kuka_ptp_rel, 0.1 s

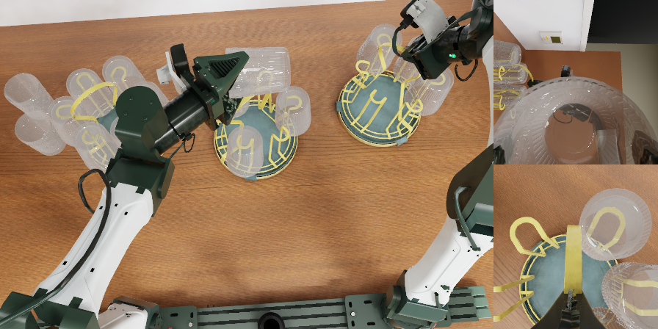R joints -16 117 112 -65 -27 -51, 468 -298 214, 43 35 -83, 65 -76 2, 4. L joints -17 79 50 29 37 -90, 373 29 336, 59 -81 0, 0 0 100, 77. Camera 15 32 903, 34 0 -94, -6 -100 -2

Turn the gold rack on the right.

R: PTP_REL {A1 -0.02, A2 0.12, A3 0.18, A4 -0.11, A5 -0.02, A6 -0.06}
R: GRIP(0.0)
L: GRIP(36.2)
